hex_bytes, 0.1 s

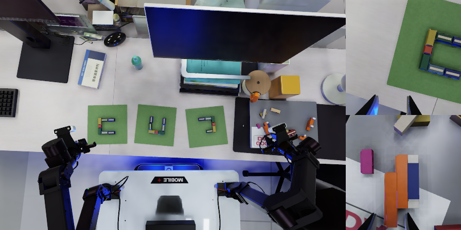R 489 927 -13, -18 87 47, 93 0 37, 27. L -368 827 -37, -12 91 41, 96 0 27, 27. Camera 958, 3 100 9, 100 -3 0

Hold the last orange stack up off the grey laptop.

800800800800800800FFF7E88F77DB79A843912AFF
